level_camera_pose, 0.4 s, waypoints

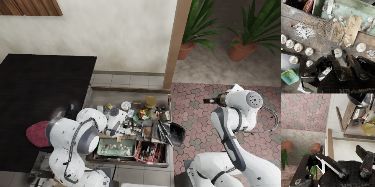R 426 834 474, -5 87 49, -100 -1 -8, 88. L -188 1227 426, 0 100 0, -97 0 -25, 27. Camera 1240, -2 84 54, 100 2 0
R607709368495587549400499492088 L453807357500600500403500475027

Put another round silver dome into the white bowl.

L454797366500600500405500470017
